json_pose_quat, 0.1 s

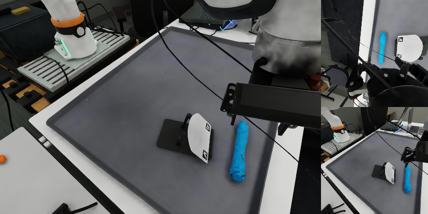R 797 -83 115, 15 3 -99, -97 -20 -15, 88. Camera 741 -351 418, -39 51 -77, 81 58 -3
{"arm": {"position": [0.797, -0.083, 0.115], "rotation": [0.061, -0.774, 0.629, -0.048], "gripper": 0.088}}

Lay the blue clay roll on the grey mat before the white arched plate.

{"done": true}
